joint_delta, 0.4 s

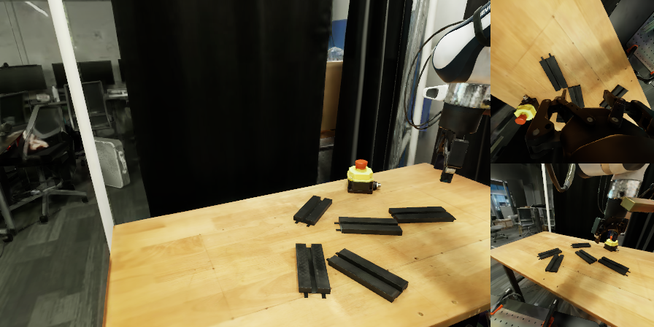R joints 7 -9 -43 -136 1 129 -71, 400 -269 170, 6 10 -99, -56 83 4, 84. Camera 80 483 479, 79 -50 -35, -55 -83 -5

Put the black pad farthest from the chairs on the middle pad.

R448819537662705564132500
